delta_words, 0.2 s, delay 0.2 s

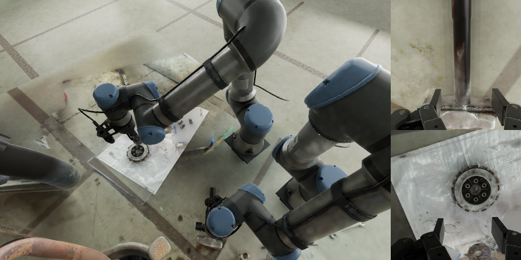R -272 745 399, 0 100 2, -71 -1 71, 57. L 72 880 51, 1 100 0, 100 -1 -9, 60. Camera 941, 0 86 52, 100 0 0

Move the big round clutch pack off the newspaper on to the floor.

R left 50 down 107 away 39 tipnear 1 ccw 1 open 1 L away 1 open 1
